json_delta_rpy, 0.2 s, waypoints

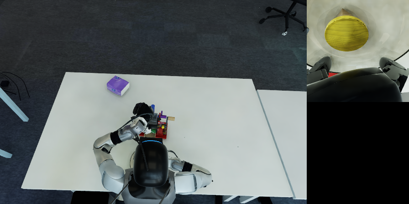R 191 26 28, 47 18 -86, -17 98 11, 89, tips -20 29 129, -23 132 127, -50 43 60. L 345 61 201, 47 43 -77, 68 -73 0, 55, tips 11 49 126, 12 113 133, 45 40 55. Camera -152 3 1053, 56 -1 -83, 2 -100 3

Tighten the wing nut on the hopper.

{"right": {"rotation": {"roll": 0.1, "pitch": 0.0, "yaw": 0.0}, "grip": 1.00, "thumb": {"thumb_x": 0.1, "thumb_y": 0.8, "thumb_z": 0.2}, "index": {"index_x": 0.2, "index_y": -0.7, "index_z": 0.1}, "middle": {"middle_x": 0.0, "middle_y": 0.0, "middle_z": -0.2}}, "left": {"position": {"x": -1.0, "y": -3.0, "z": 2.2}, "rotation": {"roll": 0.5, "pitch": -0.8, "yaw": -0.4}, "grip": 0.60, "thumb": {"thumb_x": 0.0, "thumb_y": 0.1, "thumb_z": 0.0}, "index": {"index_x": 0.0, "index_y": -0.2, "index_z": 0.0}, "middle": {"middle_x": 0.0, "middle_y": 0.0, "middle_z": -0.1}}}
